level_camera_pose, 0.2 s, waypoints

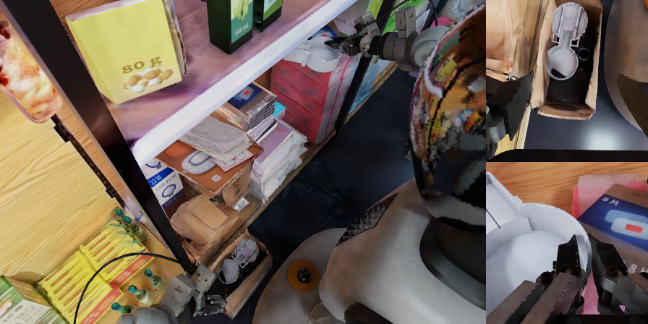R 255 609 798, -65 42 63, 71 4 71, 10. L -73 850 164, 32 83 46, 82 0 -57, 72. Camera 1118, 0 85 53, 100 0 0
R564652450435542563571504571010 L482713291532583546582500443072

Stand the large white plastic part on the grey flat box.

R571652465449543574583503555000
